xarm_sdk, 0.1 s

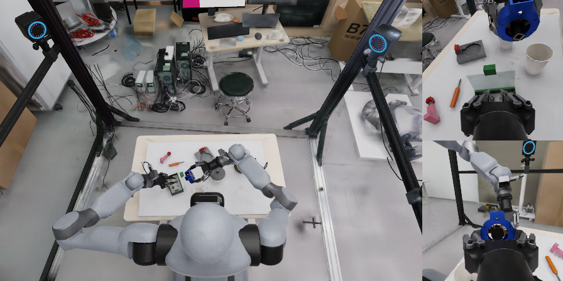R 411 106 195, -34 90 -28, 93 36 1, 76. L 437 207 84, 33 -58 -74, -93 -35 -13, 26. Camera -157 -11 1459, 54 0 -84, -1 -100 0
right.set_servo_cartesian([411.3, 106.0, 195.0, 178.9, -73.6, 111.9])
right.set_gripper_position(719)
left.set_servo_cartesian([436.6, 207.1, 84.1, -169.7, -40.8, -75.9])
left.set_gripper_position(245)

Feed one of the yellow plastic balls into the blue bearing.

right.set_servo_cartesian([411.2, 106.0, 194.9, 178.9, -73.6, 111.9])
right.set_gripper_position(334)
left.set_servo_cartesian([468.2, 228.6, 58.5, -177.7, -35.9, -70.1])
left.set_gripper_position(237)
